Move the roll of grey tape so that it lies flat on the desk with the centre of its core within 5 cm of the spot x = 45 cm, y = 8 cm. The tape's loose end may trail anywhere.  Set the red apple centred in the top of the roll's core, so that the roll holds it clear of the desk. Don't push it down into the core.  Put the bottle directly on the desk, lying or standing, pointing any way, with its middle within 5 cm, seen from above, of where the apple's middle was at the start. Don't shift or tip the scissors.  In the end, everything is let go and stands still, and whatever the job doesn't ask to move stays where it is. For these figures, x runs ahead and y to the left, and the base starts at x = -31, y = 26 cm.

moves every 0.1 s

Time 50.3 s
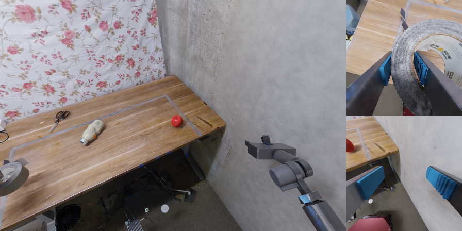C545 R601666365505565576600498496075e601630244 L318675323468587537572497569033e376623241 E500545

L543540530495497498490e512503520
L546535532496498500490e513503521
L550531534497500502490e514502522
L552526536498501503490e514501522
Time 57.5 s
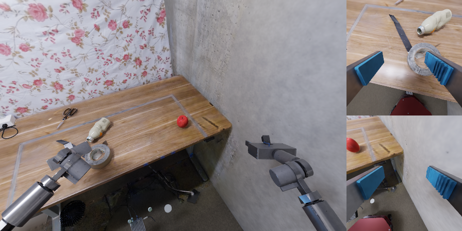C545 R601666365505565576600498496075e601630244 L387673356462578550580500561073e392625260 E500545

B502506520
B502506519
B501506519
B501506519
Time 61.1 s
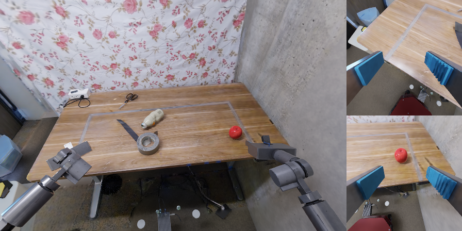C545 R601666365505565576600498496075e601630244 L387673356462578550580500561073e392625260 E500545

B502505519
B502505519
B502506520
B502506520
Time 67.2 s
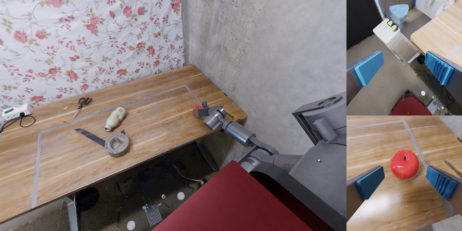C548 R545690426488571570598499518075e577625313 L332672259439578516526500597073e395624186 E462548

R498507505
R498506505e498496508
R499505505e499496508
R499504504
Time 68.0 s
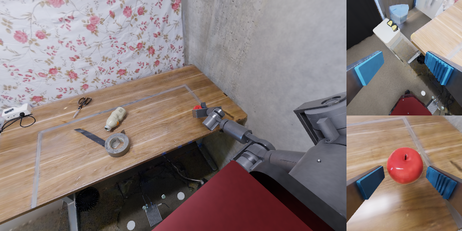C548 R545694430488571570598499518075e574623317 L332672259439578516526500597073e395624186 E462548

R499503503499500500500
R499502502
R499501502
R500502503
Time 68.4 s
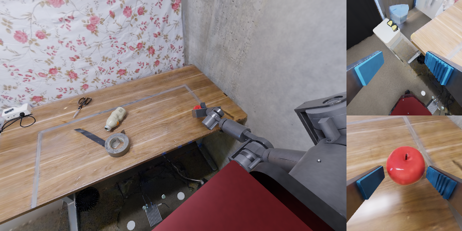C548 R544695430488571569598500518075e573622319 L332672259439578516526500597073e395624186 E462548

R499503503
R499503503
R499502503
R499502504
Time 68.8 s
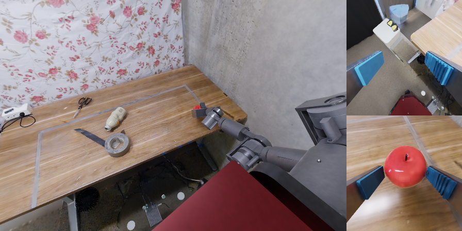C548 R544696432488571569598499518075e572621320 L332672259439578516526500597073e395624186 E462548

R499502503
R500501502
hold
hold
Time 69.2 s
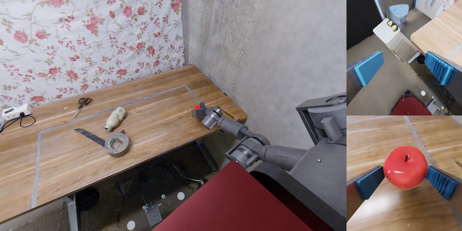C548 R544697432488571569598500518075e571621321 L332672259439578516526500597073e395624186 E462548

hold
hold
R500500500500500500478
R500500500500500500478
R500500500500500500485
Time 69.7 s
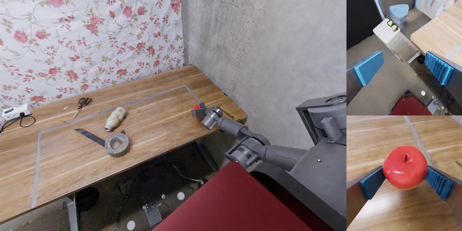C548 R544697432488571569598500518069e571621321 L332672259439578516526500597073e395624186 E462548

R500500500500500500485
R500500500500500500485
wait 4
R500490498
R500481496
R501472494
R503466492
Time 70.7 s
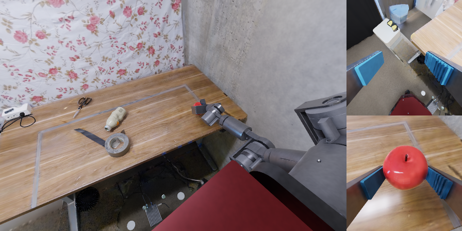C548 R543687431487571570598500518069e575622318 L332672259439578516526500597073e395624186 E462548

R503470494
R502477495
R501488497
R500497499
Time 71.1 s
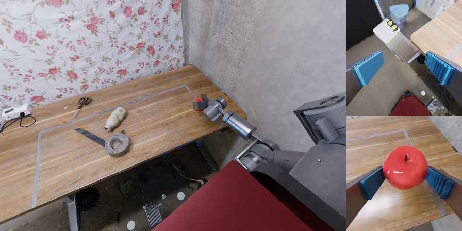C548 R544679429487571570598500518069e578623317 L332672259439578516526500597073e395624186 E462548

hold
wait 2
R497498500501499500490e500500500
R487495500501497500490e499499502
R473491501502496502490e496497505
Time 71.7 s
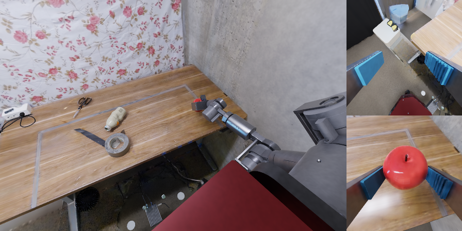C548 R540678429485570570598500520069e578623317 L332672259439578516525500597073e395624186 E462548

R460486500503494503490e494496507
R449482498504491503490e492495509
R439479494504490503490e490493511
R432478490504489503490e488492512
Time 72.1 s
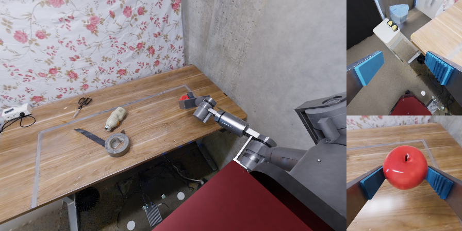C548 R518671428474566571594502533069e575620321 L332672259439578516525500597073e395624186 E462548

R427478484504487503490e487491513
R425480477503486504490e487490513
R425483470502485503490e486489513
R428487465502485502490e485488513
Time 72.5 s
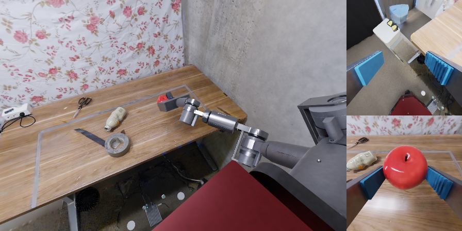C548 R486663418456561566585505552069e569616326 L332672259439578516525500597073e395624186 E462548

R432492460502485501490e485488512
R438498455501485500490e485488511
R446503453500485499490e485488511
R455509453499486498490e486488510
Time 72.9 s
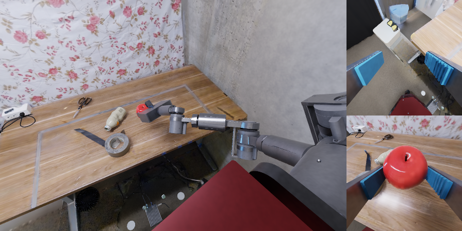C548 R460664399443561555572505569069e563611331 L332672259439578516525500597073e395624186 E462548

R464513454499488497490e486488509
R473517457499489496490e487488508
R481519461499490495490e488489507
R488520466499491495490e489490506
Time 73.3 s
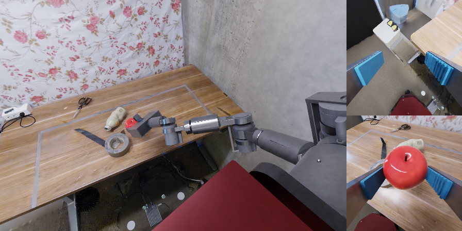C548 R449671381439566544560502580068e558607334 L332672259439578516525500597073e395624186 E462548

R493520472499493495490e490491505
R497519478499495495490e491493504
R500516483499496496490e493494503
R501511488499497497490e496496502
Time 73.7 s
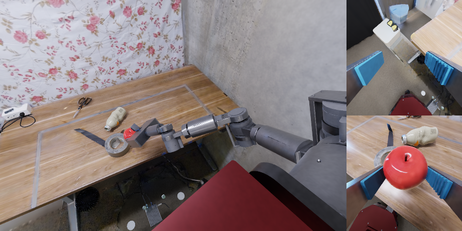C548 R448679373441570539555500584068e555604336 L332672259439578516525500597073e395624186 E462548

R501506494e498498501
R500502498e499499501
hold
hold
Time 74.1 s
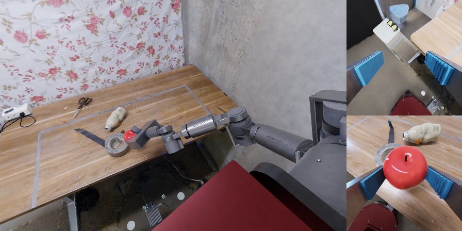C548 R448680372441571538554500584068e554603336 L332672259439578516525500597073e395624186 E462548

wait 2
R493500499
R488501500
R485502500
R486502500
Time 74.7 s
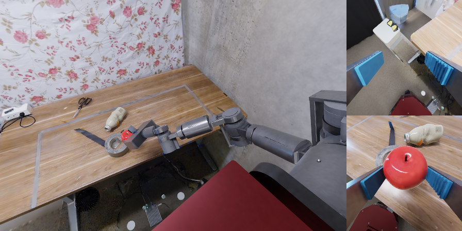C548 R444681372441571538554500584068e549603335 L332672259439578516525500597073e395624186 E462548

R486501499
R486501500
R485502500
R485502499
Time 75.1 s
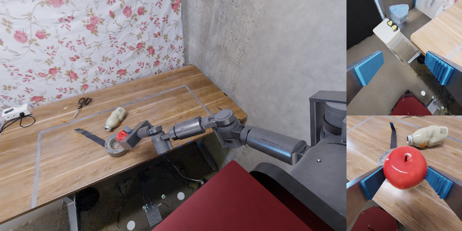C548 R438682372441571538554500584068e542602332 L332672259439578516525500597073e395624186 E462548

R486502499
R486501500
R486501500
R490501499e489503488
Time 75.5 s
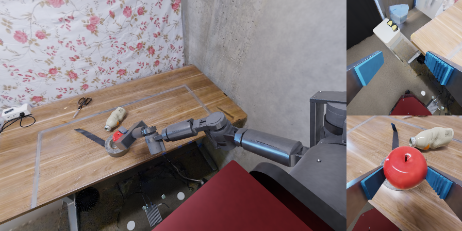C548 R433682373441571538554499584068e535601328 L332672259439578516525500597073e395624186 E462548

R492503499e490504487
R493506499
R492506498
R493505499
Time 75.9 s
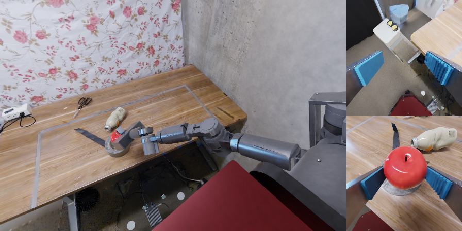C548 R430684373441571538554499584068e529602322 L332672259439578516525500597073e395624186 E462548

R494504499
R494503499
R494503499
R495503499
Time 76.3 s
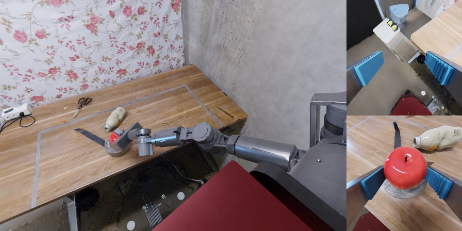C548 R428685372441571538554500584068e524601318 L332671259439578516525500597073e395624186 E462548

R497505500
R497503500e496503501
R497503500
R499503501
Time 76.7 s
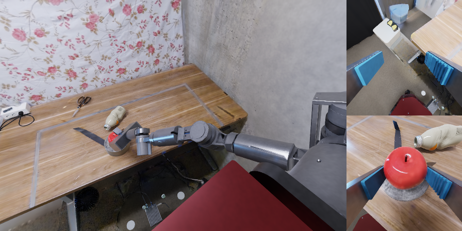C548 R427684373441571538554500584068e522599318 L332670259439578515525501597073e395624187 E462548

R499504500
R500505500 L501498500
R500505500
R500505501
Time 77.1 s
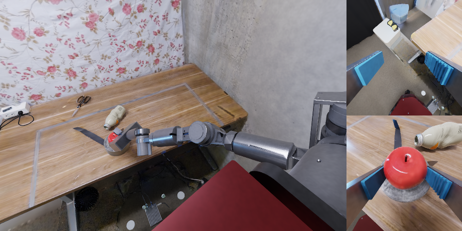C548 R426685373441571538554500584067e521598318 L332668259439578515525501597073e395624187 E462548

R500505501
R500505500
R500505500
R500504500
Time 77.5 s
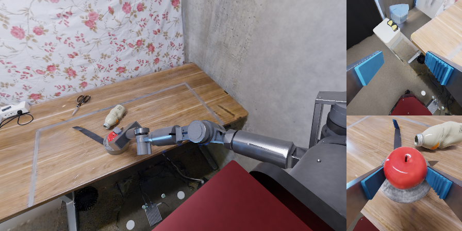C548 R426684373440571538554500584067e520597318 L332667259439578515525501597073e395623187 E462548

R500503500
hold
hold
hold
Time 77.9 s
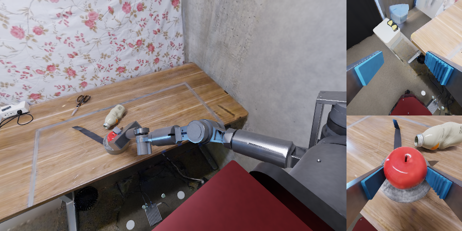C548 R426684373440570538554500584067e520596318 L332666259439578515525501597073e395624187 E462548

hold
hold
hold
hold
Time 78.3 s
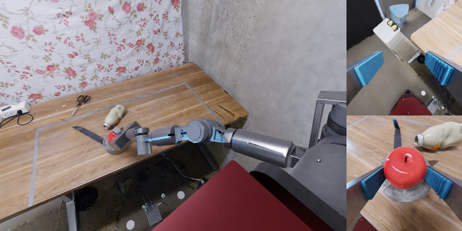C548 R426684373440570538554500584067e520596318 L332666259439578515525501597073e395624187 E462548

hold
R501501500500499500514
R501501500500499500508
hold
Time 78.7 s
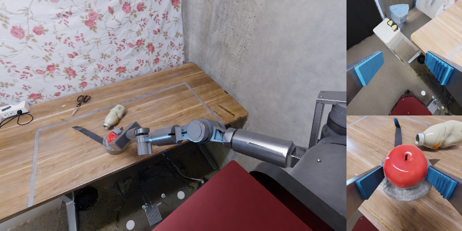C548 R426684373440571537553500585075e520596318 L332666259439578515525501597073e395624187 E462548

hold
hold
hold
hold
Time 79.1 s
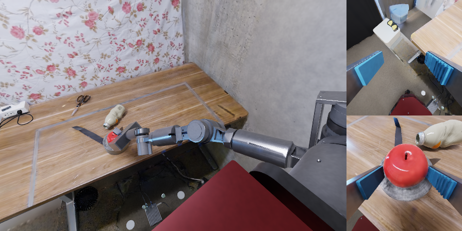C548 R426685372440571537553500585075e521597319 L332666259439578515525501597073e395624187 E462548

hold
R503492498
R507485495
R510469496e540498534 Le502492499
